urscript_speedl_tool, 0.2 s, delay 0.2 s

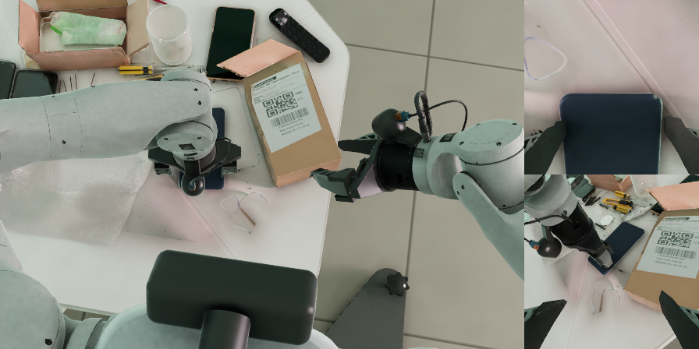R 100 901 332, -70 66 28, 63 37 68, 82. L -108 1087 374, 0 100 0, -100 0 -3, 82. Camera 1105, 0 95 32, 100 0 0

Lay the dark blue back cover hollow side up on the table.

speedl(in_tool([0.000, 0.000, 0.000, 0.00, 0.00, 0.00]), a=5) # right
rq_move(0) # right
speedl(in_tool([-0.015, 0.001, -0.001, 0.00, 0.00, 0.00]), a=5) # left
rq_move(4) # left
